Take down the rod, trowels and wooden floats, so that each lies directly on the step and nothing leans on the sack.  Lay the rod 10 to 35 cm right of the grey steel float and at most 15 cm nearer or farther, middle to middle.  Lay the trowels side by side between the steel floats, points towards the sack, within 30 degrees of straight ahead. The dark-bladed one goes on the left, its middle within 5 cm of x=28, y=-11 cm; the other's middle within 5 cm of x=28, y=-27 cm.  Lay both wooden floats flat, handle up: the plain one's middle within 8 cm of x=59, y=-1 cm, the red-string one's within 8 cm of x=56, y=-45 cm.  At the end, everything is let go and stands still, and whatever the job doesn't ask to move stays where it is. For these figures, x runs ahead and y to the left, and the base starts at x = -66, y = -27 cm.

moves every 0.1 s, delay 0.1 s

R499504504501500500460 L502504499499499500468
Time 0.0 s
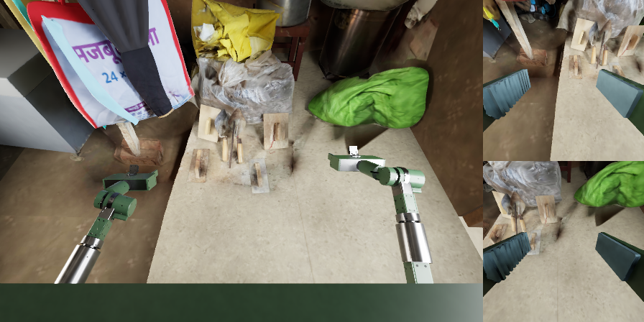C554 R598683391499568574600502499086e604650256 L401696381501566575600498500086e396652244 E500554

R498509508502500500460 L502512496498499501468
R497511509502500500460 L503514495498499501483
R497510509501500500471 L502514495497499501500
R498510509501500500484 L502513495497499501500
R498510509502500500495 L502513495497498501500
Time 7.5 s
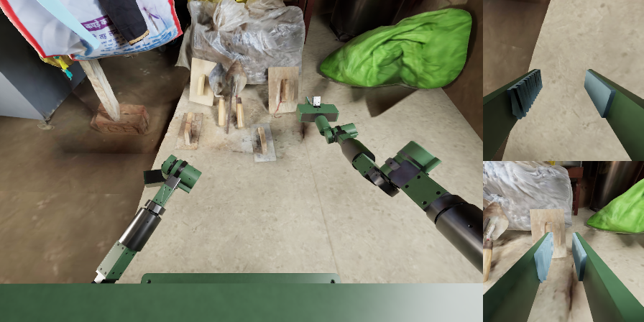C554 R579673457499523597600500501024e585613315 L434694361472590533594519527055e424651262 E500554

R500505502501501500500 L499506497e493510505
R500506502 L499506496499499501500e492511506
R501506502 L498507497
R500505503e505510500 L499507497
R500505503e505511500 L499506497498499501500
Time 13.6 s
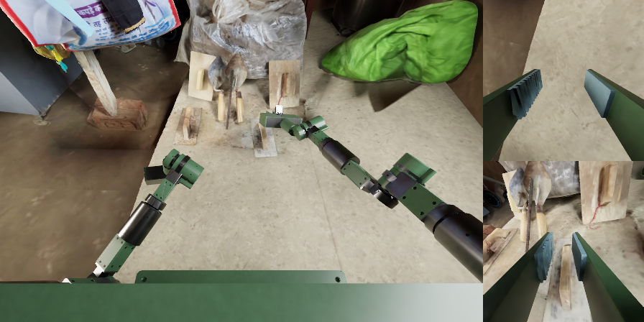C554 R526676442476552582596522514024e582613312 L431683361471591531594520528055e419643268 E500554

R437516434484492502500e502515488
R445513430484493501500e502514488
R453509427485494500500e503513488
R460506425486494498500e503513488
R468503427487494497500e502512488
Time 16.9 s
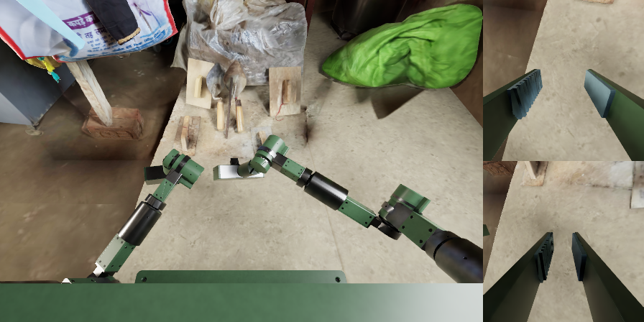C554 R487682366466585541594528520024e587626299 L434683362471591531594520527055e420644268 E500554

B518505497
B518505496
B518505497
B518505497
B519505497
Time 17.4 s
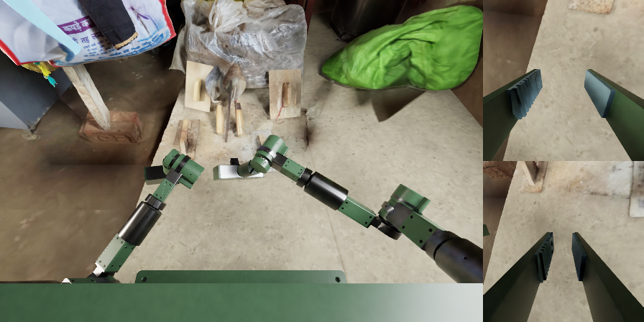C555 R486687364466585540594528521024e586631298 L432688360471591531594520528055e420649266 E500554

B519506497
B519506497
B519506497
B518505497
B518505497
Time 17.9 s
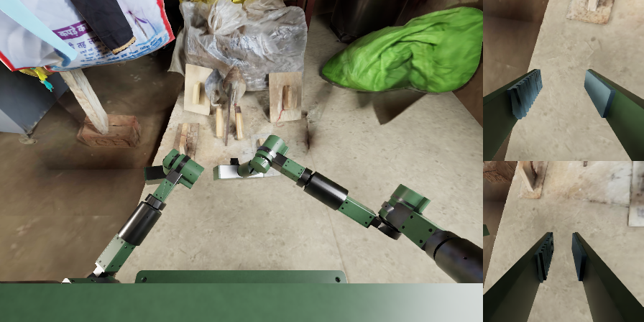C554 R486685365466585540594528521024e586630298 L432686360471591531594520528055e420647266 E500554

B518505497
B518505496
B519505497
B519505497
B519505497
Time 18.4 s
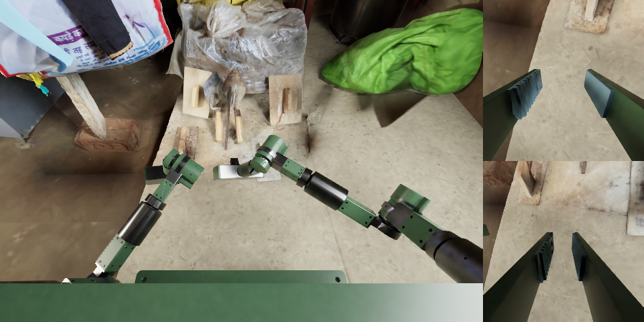C554 R487686365466585541594528521024e588631298 L434688361471591531594520527055e421648267 E500554

B518505497
B518505497
B518505497
B518505497
B519505497
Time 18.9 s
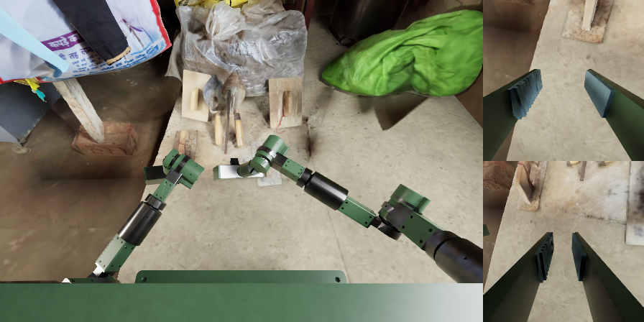C554 R487684367466585540594528521024e588629300 L434685362471591531594520528055e421646269 E500554

B519505497
B519505497
B519505497
B518505497
B518505497
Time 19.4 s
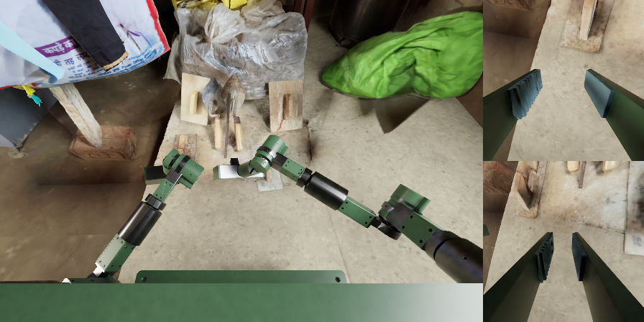C555 R487686362466585540594528522024e587631296 L433688357471591531594520528055e421648263 E500554

B518505496
B518505496
B519505497
B519505497
B519505497
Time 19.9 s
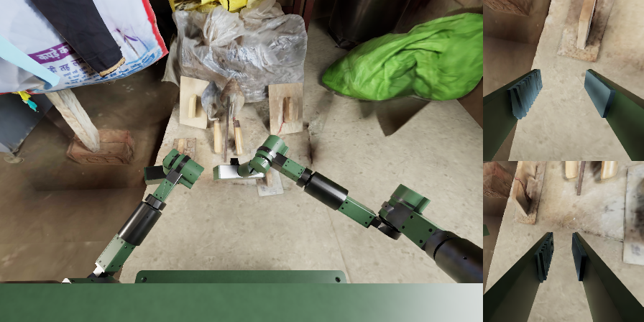C554 R488683363466585540594528521024e588627297 L434684359471591531594520528055e422645265 E500554

B518506497
B518506497
B518505497
B518505497
B519505497
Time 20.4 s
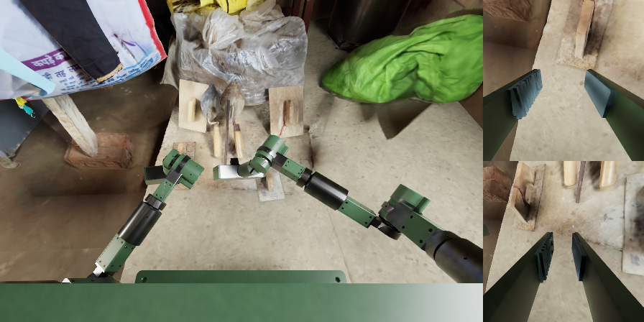C554 R488686366466585540594528522024e589630300 L434687361471591531594520528055e423647268 E500554

B519505497
B519505497
B519505497
B518505497
B518505497
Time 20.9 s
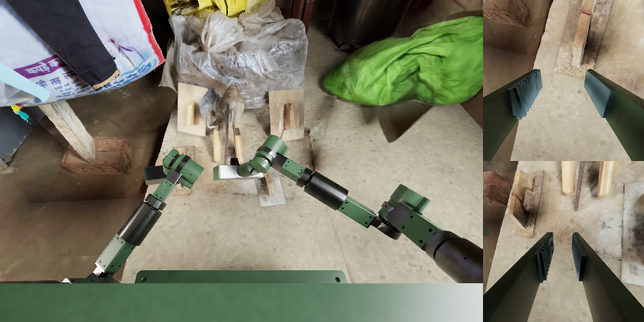C554 R483684367466585540594528522024e584629301 L430686362471591531594520528055e418646269 E500554

B518505497
B518505497
B518505497
B519505497
B519505496
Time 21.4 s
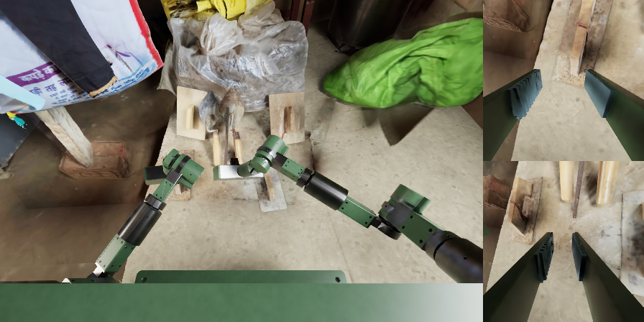C554 R486686364466585540594528521024e587630298 L433687359471591531594520528055e421647266 E500554

B519505497
B518506497
B518506497
B518505497
B518505497
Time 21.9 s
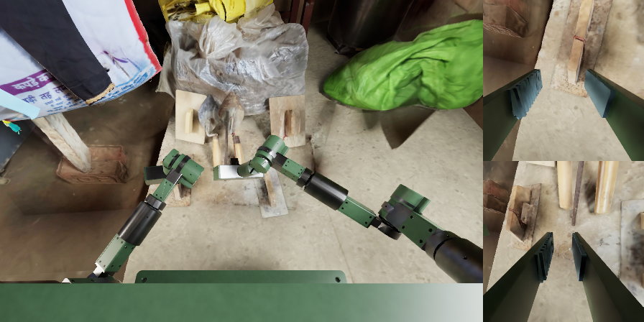C554 R487686365466585540594528522024e588630300 L433687361471591531594520528055e422648267 E500554

B519505497
B519505497
B519505497
B518505497
B518505497
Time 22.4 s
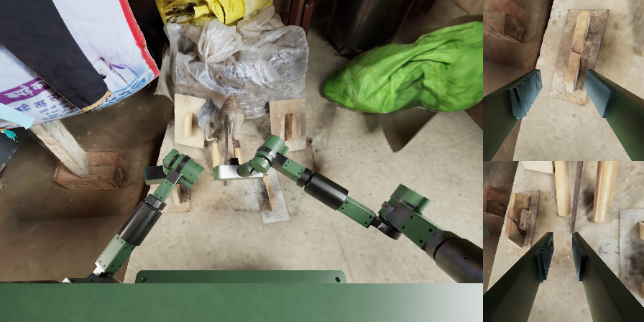C554 R487687368466585540594528522024e588631302 L433688363471591531594520528055e422649269 E500554

B518505497
B518505496
B519505496
B519505497
B519505497
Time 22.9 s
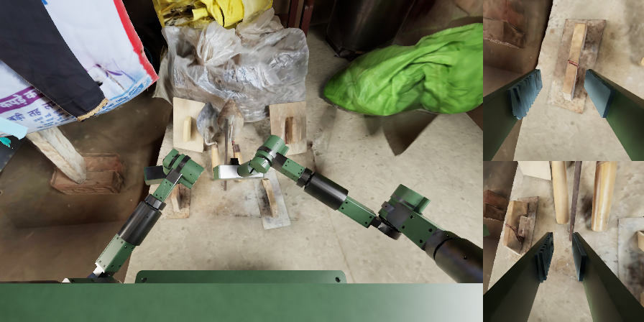C554 R481683368465585540594528522024e582628303 L427684363471591530593520529055e416645270 E500554

B519506497
B518506497
B518506497
B518505497
B518505497
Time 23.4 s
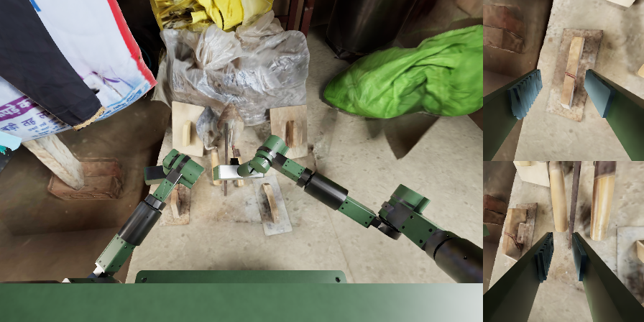C554 R488685365466585541594528521024e588629298 L434686361471591531594520527055e421646267 E500554

B518505497
B519505497
B519505497
B519505497
B519505497
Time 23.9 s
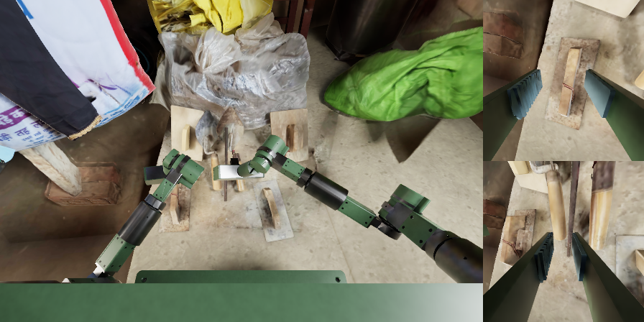C554 R484686367465585540594528522024e585631302 L431687362471591530594520529055e420648268 E500554

B518505497
B518505497
B518505497
B518505497
B518505497
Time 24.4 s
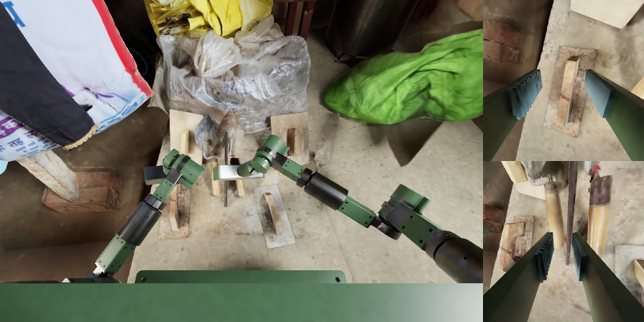C554 R486683363465585540593528523024e587627299 L432684358471591530593520529055e421644264 E500554

B518505497
B518505497
B519505497
B519506497
B514504497
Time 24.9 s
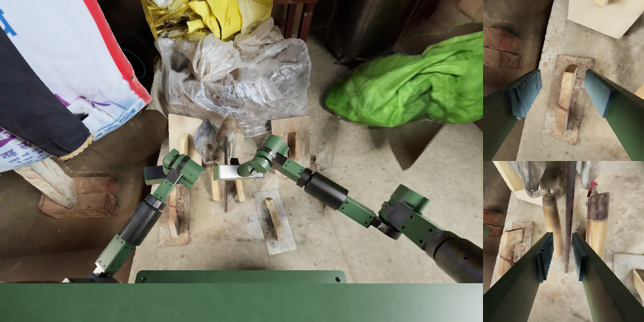C554 R488684368466585540594528522024e589629302 L434685363471591531594520528055e423646269 E500554

B509503498
hold
hold
hold
hold
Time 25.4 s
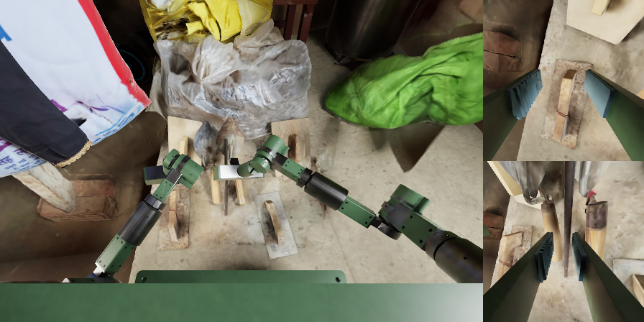C554 R488685367466585541594528521024e588629300 L435686363471591531594520527055e422646270 E500554

R500505502
R499511505
R498513506e487509488
R499513506e485511485
R498514504499501500500
R498509503
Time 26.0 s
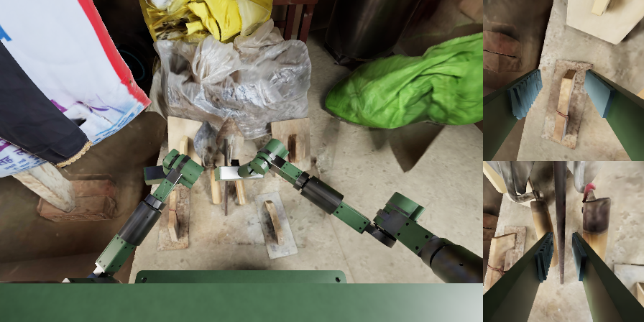C554 R489691370467585540594527520024e585632297 L435686363471591531594520527055e422646270 E500554

R497508504
R496511505e488503493
R495512506e486504492
R494513504
R496506502
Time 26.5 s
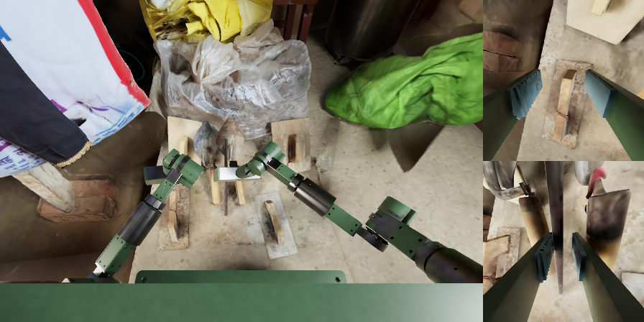C554 R487697373467586540594527520024e580633295 L435686363471591531594520527055e422646270 E500554

R499501501500500500476
R500500500500500500476
R500500500500500500489
R500501500500500500489
R500500500500500500489
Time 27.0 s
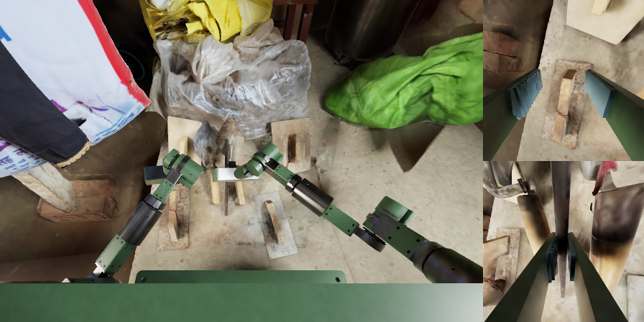C554 R486697373467586540594527519012e579633295 L435686363471591531594520527055e422646270 E500554

R500494496
R500489493
R502477487
R503466482
R508462483
R512462486
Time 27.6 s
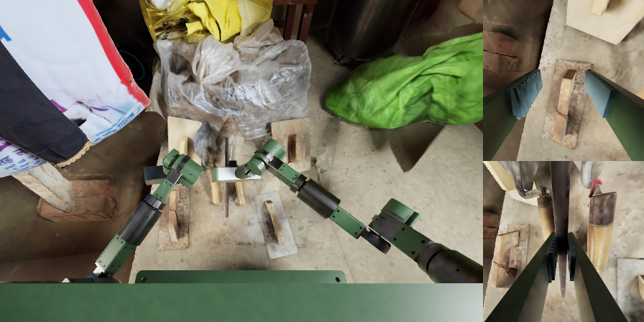C554 R487686366467586539594527520012e583633294 L435686363471591531594520527055e422646270 E500554

R512461486
R513459486
R513461487
R512461487
R507476492
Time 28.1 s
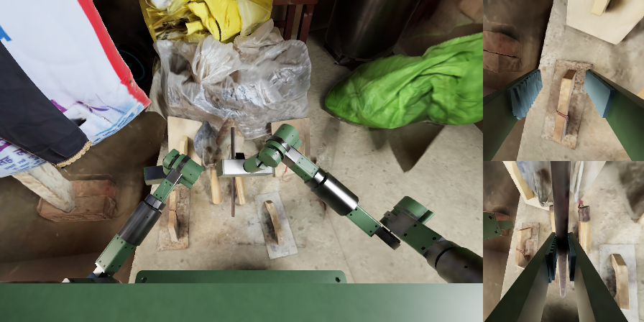C554 R494667359468586540595526519012e589633296 L435686363471591531594520527055e422646270 E500554

R502493499
hold
hold
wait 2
R523520496496501496490e511505494
R581564481483502486490e539516479
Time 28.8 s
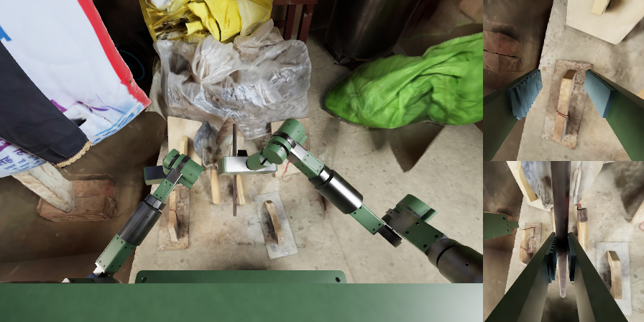C554 R496662357468586539595526519012e592633296 L435686363471591531594520527055e422646270 E500554

R642601453469503478490e567523460
R598566464479503486490e547514471
R602556447477502488490e550510466
R628558423469499486490e563508455
R583535450481501491490e539504471
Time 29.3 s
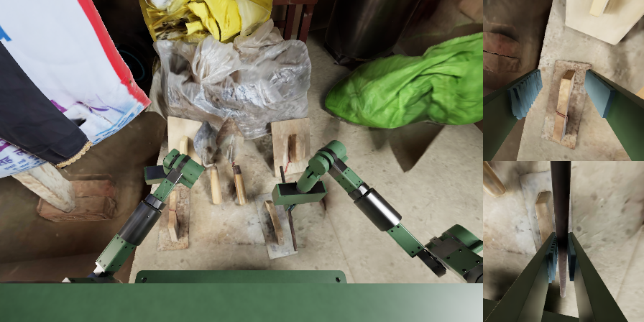C554 R553698334496600497599505511012e615639282 L435686363471591531594520527055e422646270 E500554

R543515470490501496490e522501483
R521506484494500498490e510500492
R510503494
hold
hold
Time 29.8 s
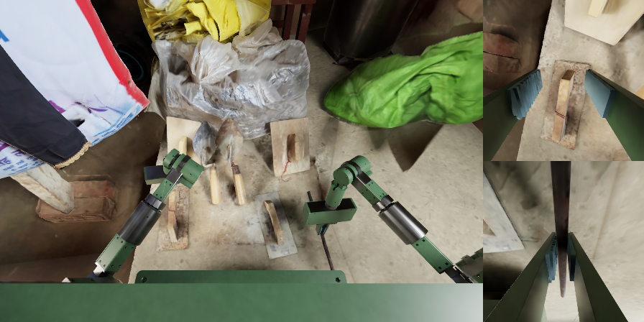C554 R573706321503598481600499510012e626640273 L435686363471591531594520527055e422646270 E500554

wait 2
R500506500
R500512500
R500514499
R500514499
R500515499
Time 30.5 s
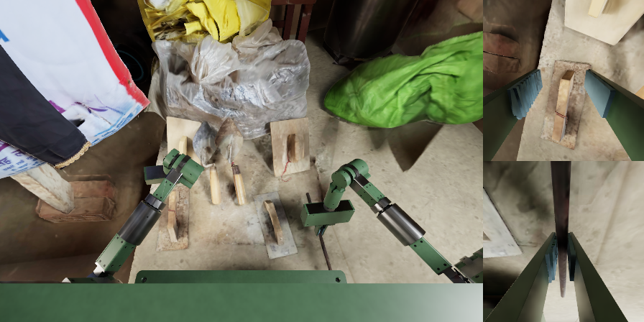C554 R572710321503598481600499510012e626641272 L435686363471591531594520527055e422646270 E500554

R500515499
R500509500
R500507500
R500508500
R500506499500500500514
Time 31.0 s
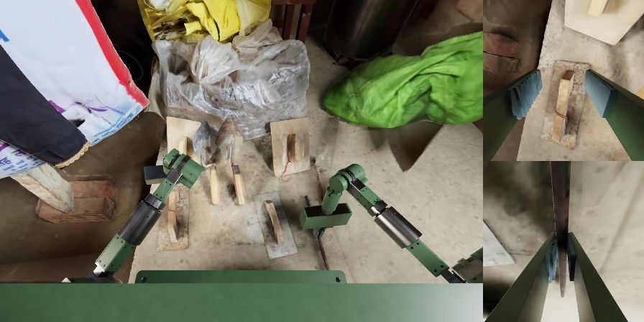C554 R572715321503598481600499510012e625641271 L435686363471591531594520527055e422646270 E500554

R500502499500500500512
R500500500500500500505
hold
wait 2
R499479504
R499457509
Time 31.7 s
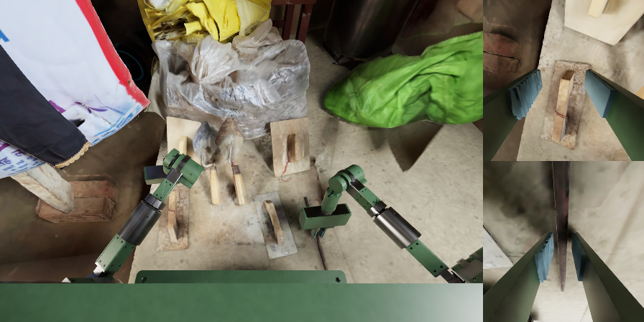C554 R572715322503598481599499510024e625641271 L435686363471591531594520527055e422646270 E500554

R499449514509500501524
R499449514516500502524
R501449512518500502510
R502450512518501501500
R501472507511500501500
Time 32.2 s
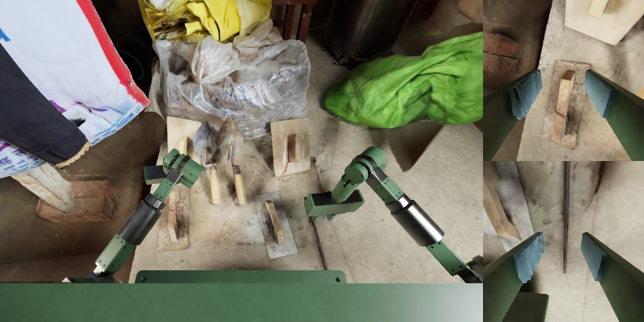C554 R570688328499600504600500510048e631639272 L435686363471591531594520527055e422646270 E500554

R501495502
hold
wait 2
L509500503e502498505
L532501511500502497500e505493518
L556501519499504496500e509485533
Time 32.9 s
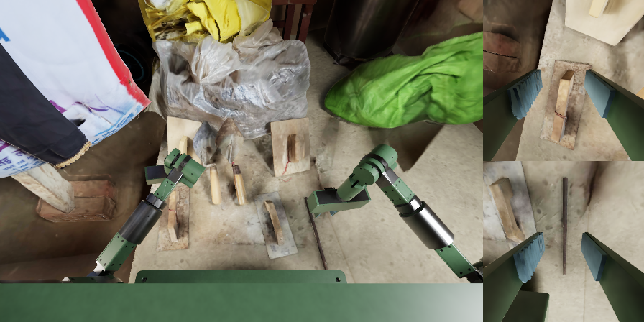C554 R571683329499600510600500510048e633638272 L438686364472591531594520527055e423645273 E500554

L570500523499505496500e513477545
L570499522499504497500e515471549
L561498518499501500500e516465550
L546496517500499503500e516462548
L527495516500497504500e514464539
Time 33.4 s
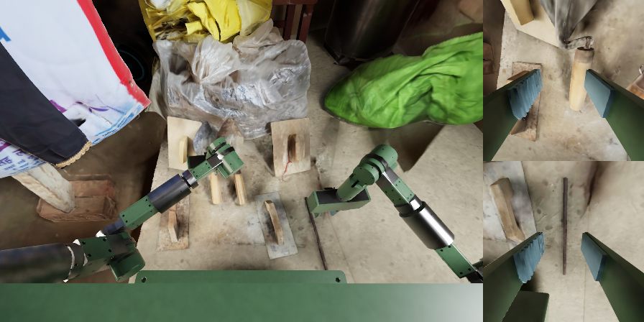C554 R571683329499600510600500510048e633638272 L471687373476593529596517523055e429632294 E500554

L513495513500496504500e512470529
L505495509501497503500e507482517
L502498504e503492507
hold
hold
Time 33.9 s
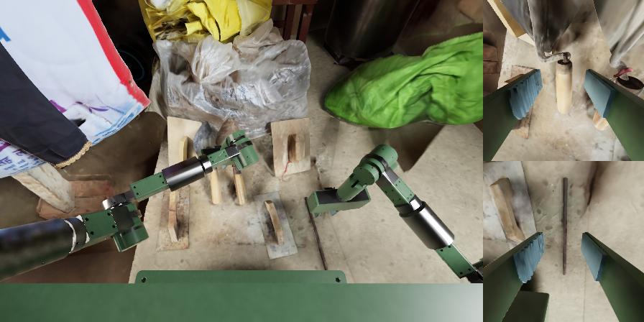C554 R571683329499600510600500510048e633638272 L477685379470591529594522527055e433621306 E500554

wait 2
R500501501500501499500e499500501
R502504507502504499500e498501500
R504507514505506498500e499501499
R507511521508509497500e499501499
R510513527510511497500e498502498
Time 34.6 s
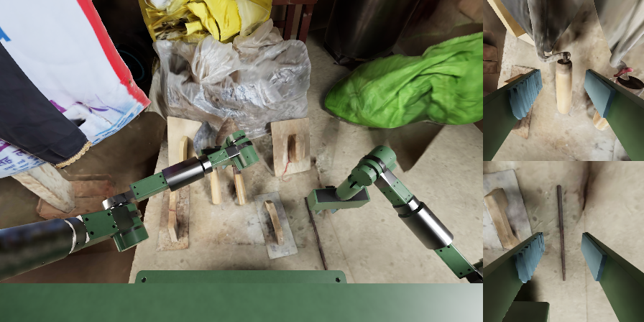C554 R573685334502599515600497502048e633638271 L477685378470591529594522527055e433621306 E500554

R512514531512512496500e498502497
R515514536515514495500e497503498
R517512538517513495500e497503497
R518510541519512495500e497503496
R518507542521511496500e497503496
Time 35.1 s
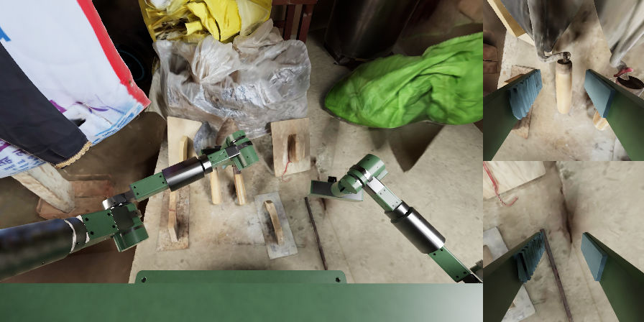C554 R581692353516590540597493477048e632639270 L477685378470591529594522527055e433621306 E500554

R517503542522509496500e497503496
R514499541523507496500e496503496
R509495539524503496500e497503496
R504492537524500497500e497503496
R498491532522497498500e497503495
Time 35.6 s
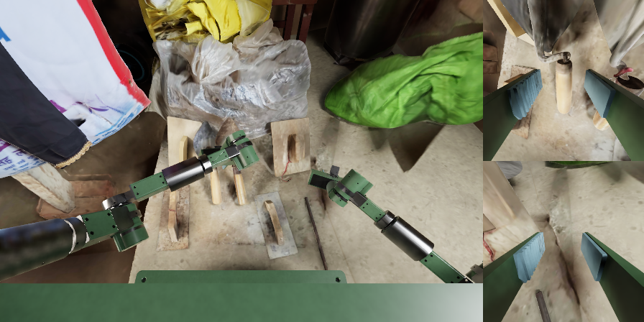C554 R588692374528567568593499463048e631641268 L477685378470591529594522527055e433621306 E500554

R491490526520494498500e497503495
R484491522519491498500e497503496
R478492517517489498500e497503496
R474495511514487498500e497503495
R471498506512486499500e498503495
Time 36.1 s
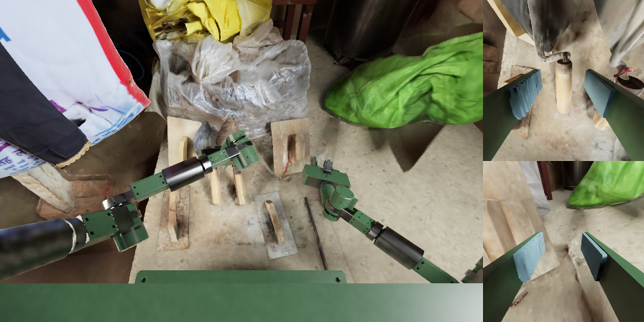C554 R581686388517534593597509479048e629642265 L477685378470591529594522527055e433621306 E500554

R471502502509486499500e498502496
R471505498506486499500e498502497
R473506496505488499500e498502497
R476507495504489498500e498502498
R480507495502491499500e499501499
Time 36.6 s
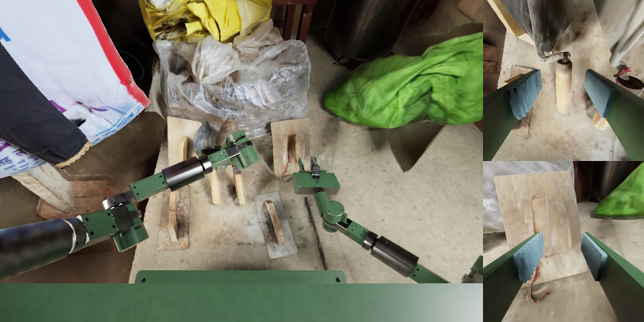C554 R567687388495520598600509503048e628643263 L477685378470591529594522527055e433621306 E500554

R486506495501494499500e499501499
R491503497501496499500e499501499
R497501499e500500499
hold
hold
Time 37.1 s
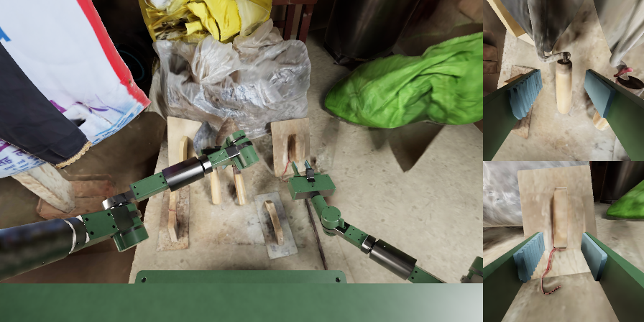C554 R560690386485518597599507514048e627644263 L477685378470591529594522527055e433621306 E500554

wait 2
R498502505 L499505501
R496503511 L497511503
R496503513499500500500e484506499 L496513503
R496502514e482507497 L497514502501501499500e502508491
R496504512 L497514502e502509490
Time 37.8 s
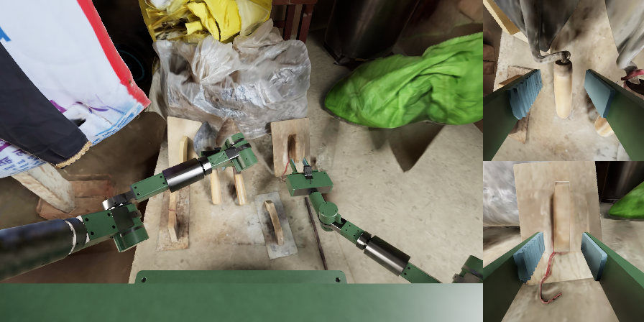C554 R559691390485519597599507514048e624645264 L476689380471591529594521527055e433621306 E500554

R497503509 L497511502
R497501510 L498510502
R497501511 L497510503
R498501511e488502503 L497510503
R498502510e488503501 L497509503
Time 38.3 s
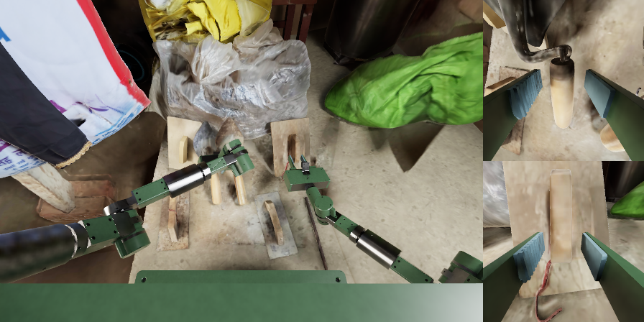C554 R558693396485519597599507514048e619645267 L474696380471591530594521526055e434623303 E500554

R498502508 L498507503
R498501507 L498506502e504502497
R499500503500500500460 L499503501500500500460e503503496
R499500501500500500460 L501500500500500500460
R500500500500500500468 L501500500500500500462
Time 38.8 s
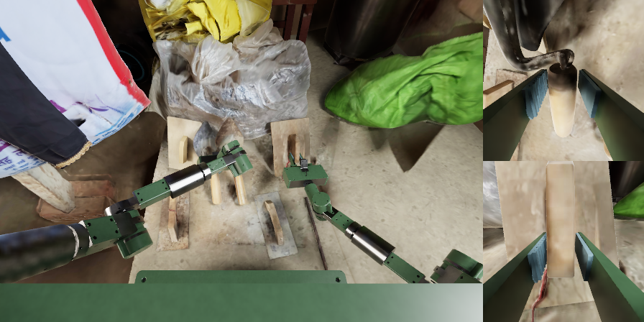C554 R558693399485519597599507514032e615646268 L473698382471591530594521527038e435623303 E500554

R500500500500500500480 L500500500500500500469
R500500500500500500480 L500500500500500500469
R500500500500500500480 L500500500500500500469
R501496498 L498497497
R502492495 L497493494
R503487491 L494488491
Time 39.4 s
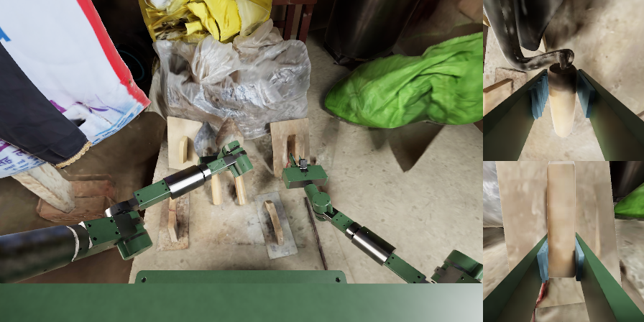C554 R557693398485520597599507514021e616646267 L474698380472591530594521526032e434624302 E500554

R504482489 L492484488
R502489492 L494491492
R501498498 L498499498
hold
hold
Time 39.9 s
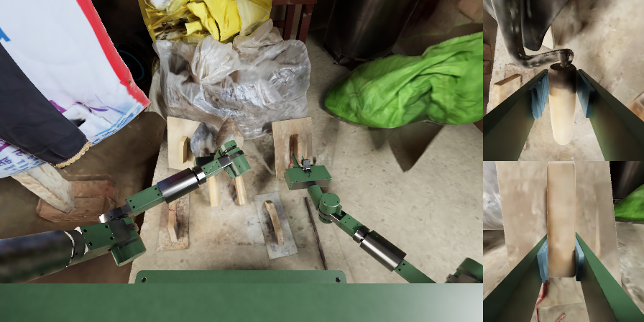C554 R558688395485520597599507514021e620646264 L472693377472591530594520526031e430627300 E500554

hold
hold
R502502497497500499490 L499501495
R504504493495500499490 L497503489
R505505492494501500490 L497504487
R505505492494501499490 L497504486
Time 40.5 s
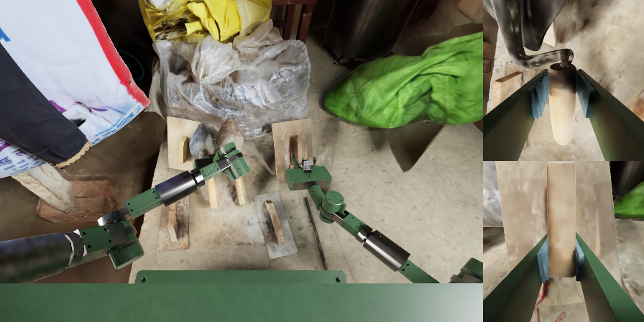C554 R558689393485525596599507514021e622645263 L471694374472591530594520527031e429629298 E500554

R505505493495500499490 L497504486
R505505493495500499490 L497505487e498513484
R503504493494500499490 L498505488e500511484
R502503494493500499490 L498506485498501499490
R502503494493500499490 L500505486497501498490
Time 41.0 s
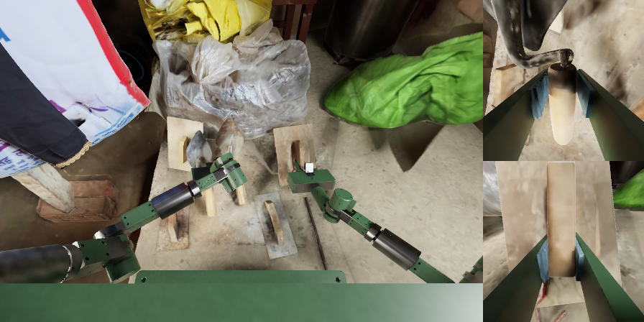C554 R561692389486536592599505512021e628643265 L469696367472591529594520527031e427634292 E500554

R502503494493500499490 L499505486497501499490
R502502496494500499490 L500504488497501499490
R502502496493501499490e502498502 L501505489496501498490
R501503494491500499490e502498502 L501505488496501498490
R500504493490500499490 L501505487495501498490e501505491
